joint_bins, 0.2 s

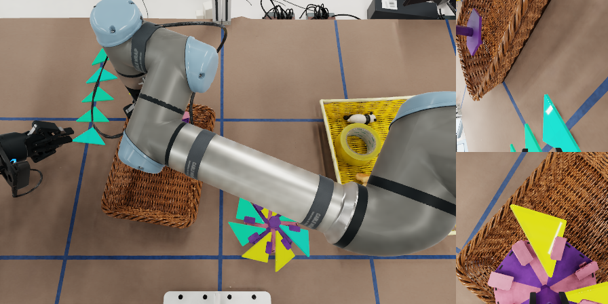R joints 33 -12 52 -90 112 -146, 530 140 160, 0 0 -100, -52 85 0, 27. L joints -41 -98 -68 -195 -99 62, 522 417 63, 51 -60 -61, -40 46 -79, 30. Camera 189 -19 812, 35 -1 -94, -1 -100 1

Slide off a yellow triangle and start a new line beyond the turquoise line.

128 128 128 128 128 125 0 123 120 119 134 117 131 87
